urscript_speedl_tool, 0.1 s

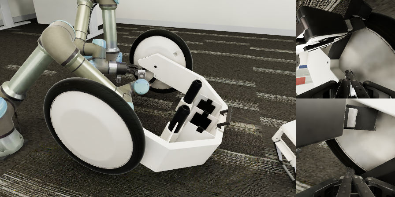R -39 615 1278, -2 39 92, 100 2 1, 0. L -23 512 1271, 95 16 27, -27 1 96, 0. Camera 707, 0 49 87, 100 0 0

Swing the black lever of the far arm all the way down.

speedl(in_tool([-0.040, 0.048, -0.004, 0.00, 0.00, 0.00]), a=5) # right
rq_move(255) # right
speedl(in_tool([0.003, 0.003, 0.003, 0.00, 0.00, 0.00]), a=5) # left
rq_move(255) # left
